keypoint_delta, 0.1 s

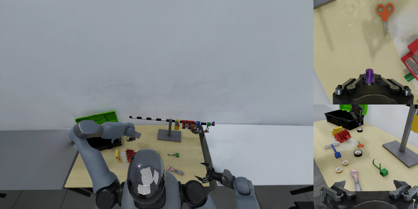R 270 1040 296, -67 57 47, 57 0 82, 103. L -250 1143 604, -4 97 24, -40 21 -89, 16. Camera 1242, -2 74 68, 100 3 0

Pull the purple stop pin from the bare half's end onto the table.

R500500500 L513525507490496501478506471
